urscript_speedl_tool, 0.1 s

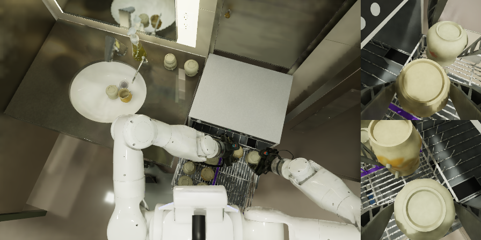R 345 1165 188, -36 87 34, 68 0 73, 67. L 256 1160 218, 64 76 8, 13 -1 -99, 64. Camera 1135, -1 95 31, 100 1 0

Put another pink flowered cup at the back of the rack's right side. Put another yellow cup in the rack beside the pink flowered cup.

speedl(in_tool([-0.006, 0.010, 0.046, 0.00, 0.00, 0.00]), a=5) # right
rq_move(88) # right
speedl(in_tool([-0.033, -0.012, 0.029, 0.00, 0.00, 0.00]), a=5) # left
rq_move(99) # left
